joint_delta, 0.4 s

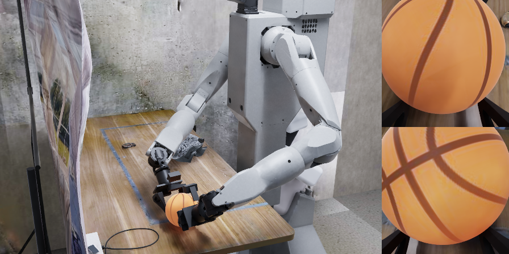R joints -40 4 64 55 -4 -19 49, 528 346 40, -10 75 -65, 99 13 -1, 74. L joints 8 53 -14 -70 14 -10 79, 511 452 48, 11 -74 -67, -99 -16 1, 75. Camera 957 1705 873, -32 -88 -34, -94 34 0

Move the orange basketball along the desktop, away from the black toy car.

R499500499500501500501500 L504499498509503493501499
